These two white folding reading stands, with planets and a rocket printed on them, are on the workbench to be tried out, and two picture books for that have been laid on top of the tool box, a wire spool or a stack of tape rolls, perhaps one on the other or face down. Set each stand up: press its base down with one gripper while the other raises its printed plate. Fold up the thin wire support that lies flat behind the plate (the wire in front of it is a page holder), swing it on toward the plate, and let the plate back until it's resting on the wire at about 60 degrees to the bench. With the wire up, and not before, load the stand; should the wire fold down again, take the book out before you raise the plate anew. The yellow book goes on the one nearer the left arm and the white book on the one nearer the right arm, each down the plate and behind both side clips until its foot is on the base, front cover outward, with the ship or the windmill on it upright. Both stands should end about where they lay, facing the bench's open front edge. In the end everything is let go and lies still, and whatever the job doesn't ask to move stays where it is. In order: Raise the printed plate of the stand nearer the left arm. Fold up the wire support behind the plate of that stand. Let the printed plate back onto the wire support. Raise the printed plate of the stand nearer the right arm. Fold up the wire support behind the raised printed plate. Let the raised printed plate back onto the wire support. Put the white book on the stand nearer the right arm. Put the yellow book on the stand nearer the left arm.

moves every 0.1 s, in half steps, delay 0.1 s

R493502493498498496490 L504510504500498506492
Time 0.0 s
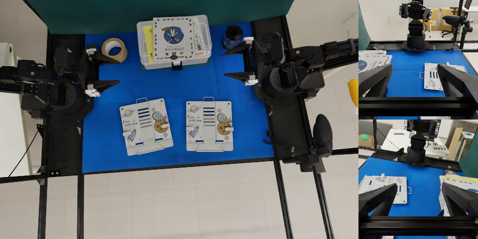C578 R537662332400503492492481598061 L451661325600501507507503400062

R483504485497494490490 L505520508499496510492
R463506467494490479484 L513542517500494524488
R446504449490484471489 L518562526499490534491
R459502459492488479494 L514542523500492524495
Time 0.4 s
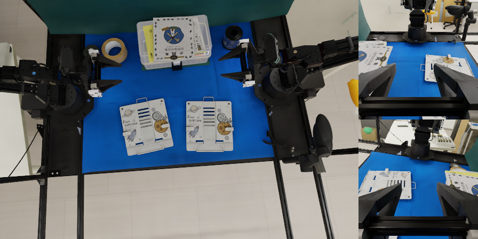C578 R533665329401512489487485598045 L452667326599511509508502400050

R457504460494490477489 L510538521498492524491
R447506456492492473489 L510544521498494528492
R453508456494492475494 L510540519500494526495
R452512454494496475489 L508542519498494526491
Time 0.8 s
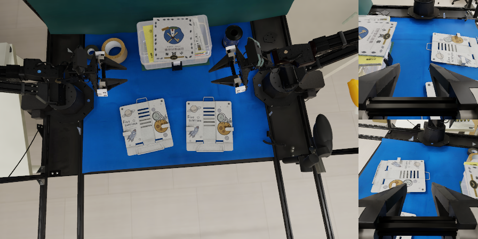C578 R525668322406529483480493598033 L453677330595529512512502401040

R446514453492500473489 L506542519498494528492
R450512454494502475494 L504540518498496528495
R450518452498504476489 L501540516496496528492
R446520451502506476490 L499542512496498528492
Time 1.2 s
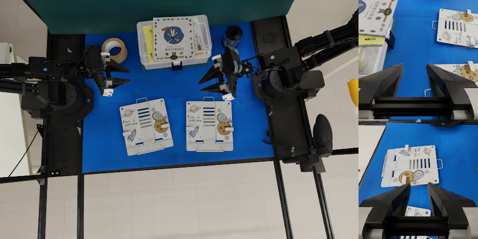C578 R515675314413547482482504598018 L453688332587548514515502401029

R446522451502506478494 L499540512494498528495
R448522454502510480500 L497540510494498526500
R448526450499512482500 L495538508492498525500
R448526448499514482500 L494538503492500525500
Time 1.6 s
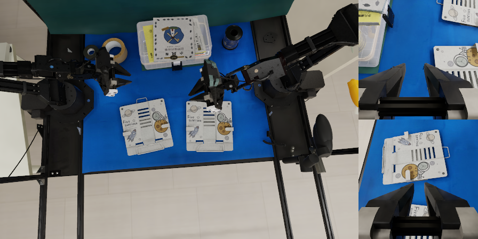C578 R506682306421561489490506599013 L452697333576564512515500401025

R465512461501510490500 L498522504495500516500
R467514461503512492500 L498520504493500515500
R463520457503516492500 L496522502491502517500
R458528446503518490500 L492528499488502521500
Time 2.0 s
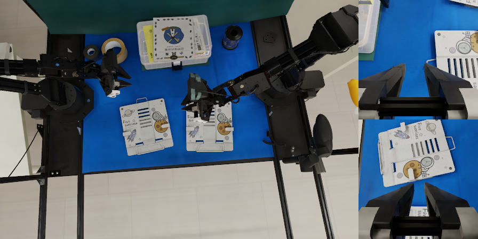C578 R500690300427569497501506600013 L450704333567574507515497401025

R467516457502512494500 L496518502491500515500
R471518458502516498500 L496518498491502515500
R470520453502520500500 L492522495488502519500
R468528445504522500500 L490524495486502521500
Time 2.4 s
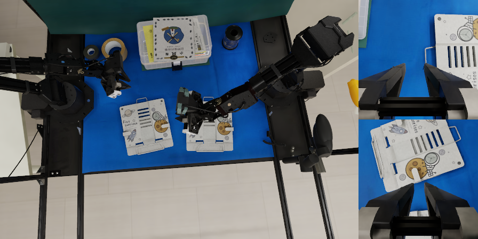C578 R495699293432573507514504599013 L448710332557582501515491401025

R476514456504516502500 L494516498491502515500
R480514456504516504500 L494514496491504513500
R478520452503520508500 L493516491487504515500
R479530444505522508500 L491520489482504519500
